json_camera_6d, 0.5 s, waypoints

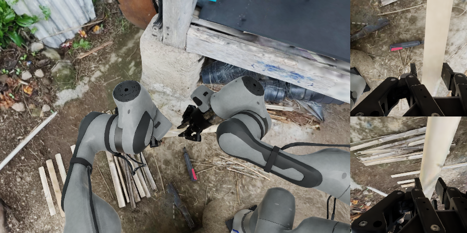R 23 53 908, -53 40 75, 11 91 -40, 26. L -61 69 911, 16 38 91, -10 -91 40, 39. Camera 1271, 0 -41 -91
{"right": {"position": [0.023, 0.053, 0.908], "rotation": [0.838, 0.128, 0.530, 0.115, 0.909, -0.401], "gripper": 0.026}, "left": {"position": [-0.061, 0.069, 0.911], "rotation": [-0.982, 0.154, 0.107, -0.099, -0.911, 0.401], "gripper": 0.039}}

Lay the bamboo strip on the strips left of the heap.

{"right": {"position": [0.023, 0.054, 0.908], "rotation": [0.839, 0.126, 0.529, 0.118, 0.908, -0.402], "gripper": 0.000}, "left": {"position": [-0.061, 0.067, 0.912], "rotation": [-0.983, 0.152, 0.102, -0.100, -0.912, 0.397], "gripper": 0.000}}
